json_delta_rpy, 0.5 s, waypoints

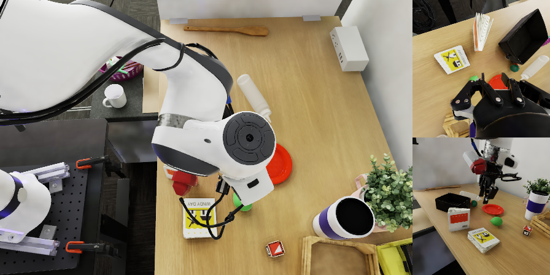R 556 28 134, 3 24 -97, 36 90 24, 53. Camera 474 -201 777, 5 44 -90, 100 -8 2

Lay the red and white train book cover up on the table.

{"arm": {"position": {"x": -116.0, "y": 21.4, "z": 7.4}, "rotation": {"roll": -14.3, "pitch": 1.7, "yaw": -9.6}, "grip": 0.71}}
